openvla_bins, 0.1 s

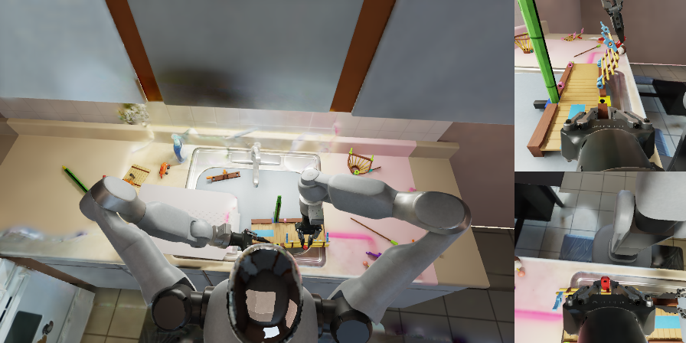R 178 277 1103, 0 80 60, -100 1 -2, 17. L 43 294 1210, 86 24 45, 3 85 -52, 19. Camera 1228, 1 -52 -85

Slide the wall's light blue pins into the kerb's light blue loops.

126 128 128 128 128 128 0 128 128 128 128 128 128 0
